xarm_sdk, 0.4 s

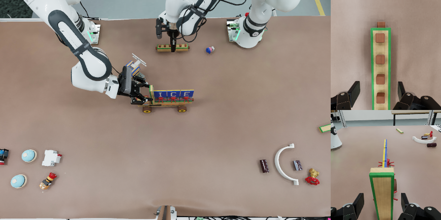R 451 -52 172, -3 87 -50, 100 3 0, 66. L 66 57 34, 3 -1 -100, -100 -2 -3, 66. Camera 861 37 1038, -35 -2 -94, -1 100 -2
right.set_servo_cartesian([451.4, -52.1, 172.1, -179.9, -60.3, 91.6])
right.set_gripper_position(638)
left.set_servo_cartesian([65.8, 56.9, 34.1, -178.5, -0.5, -88.9])
left.set_gripper_position(641)

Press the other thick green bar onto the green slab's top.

right.set_servo_cartesian([454.7, -49.0, 170.0, -180.4, -60.2, 91.7])
right.set_gripper_position(636)
left.set_servo_cartesian([62.0, 55.4, 24.3, -180.0, 0.0, -88.8])
left.set_gripper_position(637)
